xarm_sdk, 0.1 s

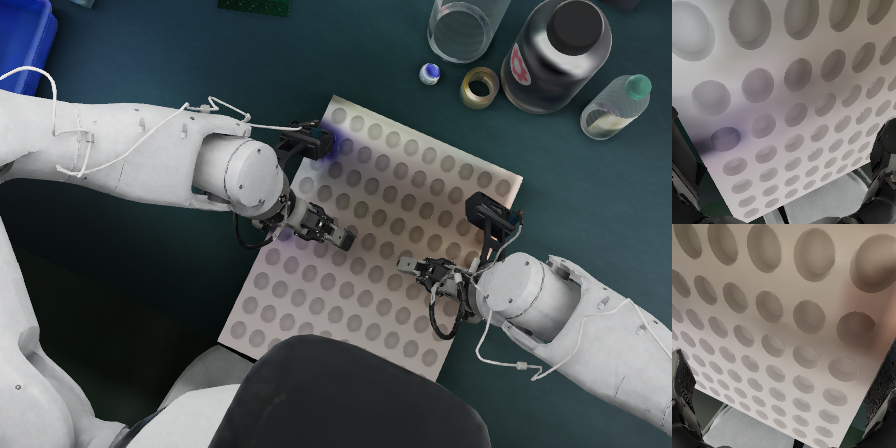R 329 -68 70, 0 42 -91, -2 -91 -42, 120. L 328 121 70, 0 -43 -90, 0 -90 43, 120. Camera 181 18 1255, 14 6 -99, 41 -91 0
right.set_servo_cartesian([329.4, -67.6, 70.2, -155.2, 0.2, -0.9])
right.set_gripper_position(850)
left.set_servo_cartesian([328.0, 120.8, 69.7, 154.6, 0.2, 0.0])
left.set_gripper_position(850)

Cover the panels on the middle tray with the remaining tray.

right.set_servo_cartesian([328.7, -69.3, 70.6, -154.8, 0.3, -0.7])
left.set_servo_cartesian([328.8, 119.3, 70.7, 153.8, -0.3, -0.5])
